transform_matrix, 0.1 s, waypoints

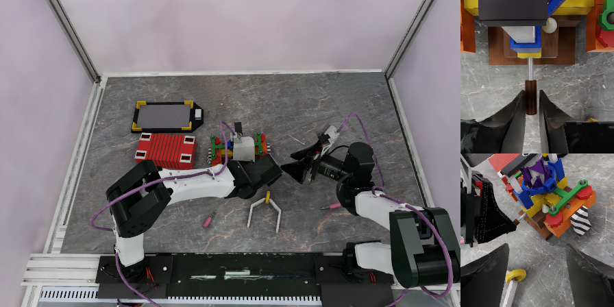R 279 -139 140, 53 84 -12, 77 -53 -34, 59. L 267 0 61, 71 5 -70, 8 -100 0, 12. Camera -172 6 956, 50 3 -86, 1 -100 -3
right matrix: 0.352 0.773 0.527 0.279 -0.086 -0.535 0.841 -0.139 0.932 -0.341 -0.122 0.140; gripper: 0.059
left matrix: 0.702 0.076 0.708 0.267 0.055 -0.997 0.052 0.000 0.710 0.002 -0.705 0.061; gripper: 0.012

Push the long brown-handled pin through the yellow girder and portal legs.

right matrix: 0.356 0.773 0.525 0.279 -0.088 -0.532 0.842 -0.139 0.930 -0.346 -0.121 0.141; gripper: 0.060
left matrix: 0.714 0.082 0.695 0.271 0.064 -0.997 0.052 -0.001 0.697 0.007 -0.717 0.063; gripper: 0.000
